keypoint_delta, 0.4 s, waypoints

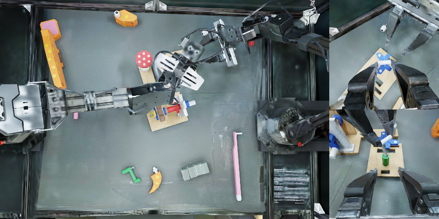R 167 773 229, -82 51 -27, -31 1 95, 40. L 113 738 204, 37 70 61, 85 1 -53, 25. Camera 846, 6 100 5, 100 -6 0

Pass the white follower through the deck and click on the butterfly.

R500501501501497495498498503 L496502500483500510526501485
